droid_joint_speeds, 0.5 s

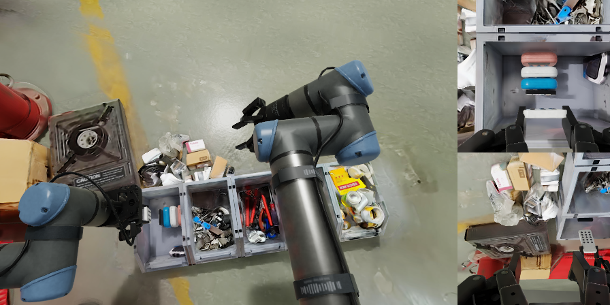R joints -70 -117 -75 -80 137 86, 605 -15 293, -27 68 -68, -93 -38 0, 54. L joints -73 -68 -134 -67 73 84, 359 198 171, 11 -27 -96, -92 -38 0, 38. Camera 339 -56 912, 33 8 -94, 24 -97 0

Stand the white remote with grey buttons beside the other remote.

[0.00, 0.00, 0.00, 0.00, 0.00, 0.00, 0.38, 0.00, -0.26, -0.29, 0.55, 0.00, 0.00, 1.00]
